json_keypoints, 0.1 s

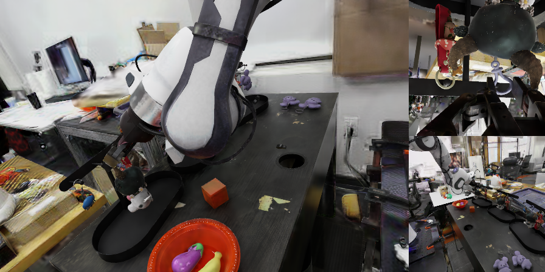R 708 289 194, 73 29 -62, -37 93 0, 28. Camera 243 539 449, 54 -70 -46, -84 -50 -22
{"arm": {"points": [620.2, 253.8, 268.4, 716.7, 266.8, 194.4, 699.1, 311.0, 194.5]}}

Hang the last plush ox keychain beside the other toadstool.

{"arm": {"points": [630.4, 254.3, 264.7, 721.6, 280.1, 190.4, 714.2, 298.8, 190.5]}}
